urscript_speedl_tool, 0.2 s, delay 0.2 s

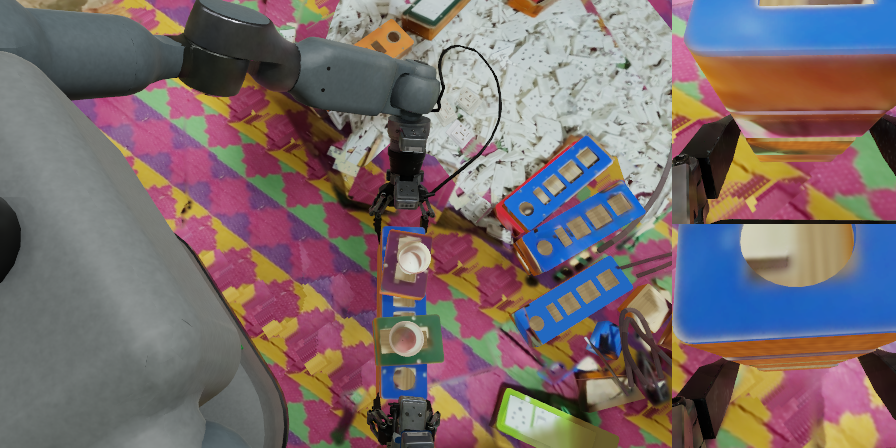R 116 1024 -50, 2 85 53, 100 0 -3, 77. L 124 1026 239, -2 64 -77, -100 0 3, 77. Camera 1126, 0 97 26, 100 0 0

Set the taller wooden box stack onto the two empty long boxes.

speedl(in_tool([-0.011, 0.002, 0.021, 0.00, 0.00, 0.00]), a=5) # right
rq_move(105) # right
speedl(in_tool([-0.021, 0.001, 0.014, 0.00, 0.00, 0.00]), a=5) # left
rq_move(104) # left
